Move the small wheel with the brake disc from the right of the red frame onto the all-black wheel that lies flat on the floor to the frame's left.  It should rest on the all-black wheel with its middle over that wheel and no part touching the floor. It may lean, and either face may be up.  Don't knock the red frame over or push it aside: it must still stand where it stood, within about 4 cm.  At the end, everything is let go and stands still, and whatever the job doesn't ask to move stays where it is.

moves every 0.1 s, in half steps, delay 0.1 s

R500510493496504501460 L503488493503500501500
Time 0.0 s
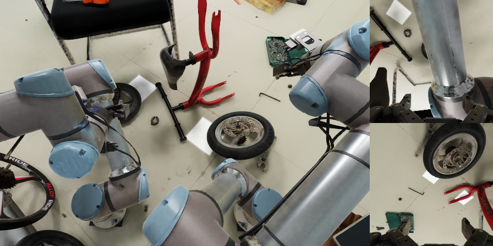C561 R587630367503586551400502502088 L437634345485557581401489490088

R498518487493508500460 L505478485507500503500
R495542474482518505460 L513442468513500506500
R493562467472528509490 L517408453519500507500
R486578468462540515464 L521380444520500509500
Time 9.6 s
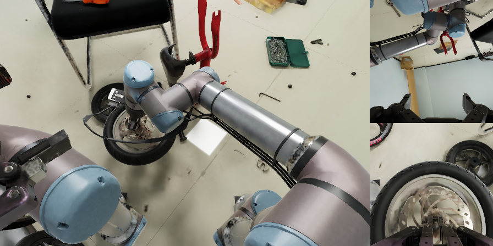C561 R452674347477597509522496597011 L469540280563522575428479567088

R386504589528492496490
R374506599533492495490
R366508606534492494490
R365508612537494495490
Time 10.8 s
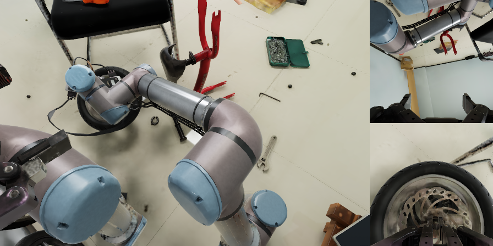C561 R410680384482587546513456589011 L469540280563522575428479567088

R449562546514500500490
R465552530510500501490
R476540518507500500490
R485524510
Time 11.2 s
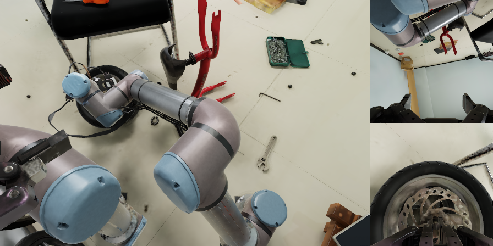C561 R404687391482584552513450586011 L469540280563522575428479567088

R489512505
R494504502
R494500502
R496496501
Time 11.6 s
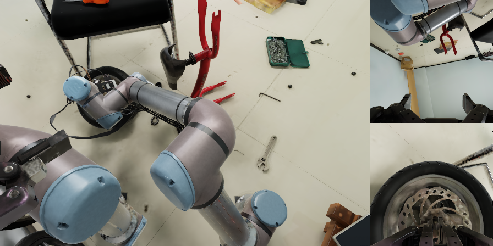C561 R403690392483583553512449585011 L469540280563522575428479567088

R496496501
R496496501
R496496501
R496498501
R497498502
R499500503
R499502503
R502504503
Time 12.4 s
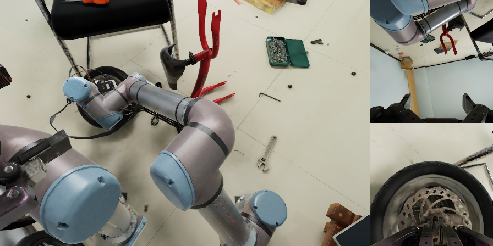C561 R402690392482583553512448585011 L469540280563522575428479567088

R502506503
R502508503
R504510502
R503510501
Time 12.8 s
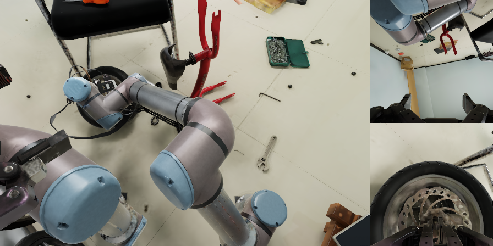C561 R402690392482583553513448585011 L469540280563522575428479567088

R503510501
R503510501
R503510501
R503510501
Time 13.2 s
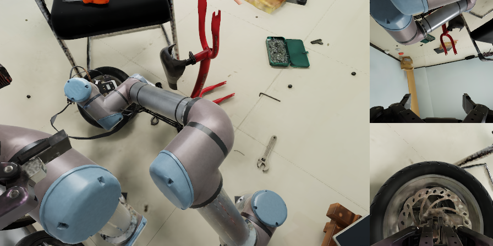C561 R402691392482583553513448585011 L469540280563522575428479567088

R503510501
R500510500
R500510500
R500510500
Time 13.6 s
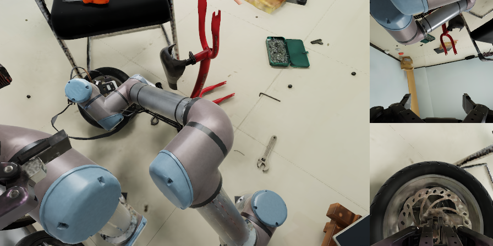C561 R402692392482583553513448585011 L469540280563522575428479567088

R502508499
R502508499
R502510499
R502510499
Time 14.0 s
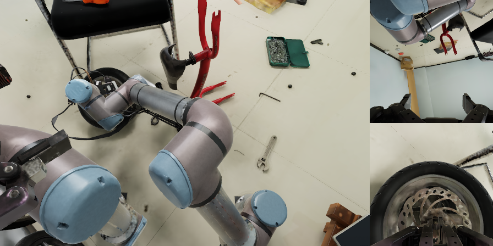C561 R402693392482583553513448584011 L469540280563522575428479567088

R500500500
hold
hold
hold
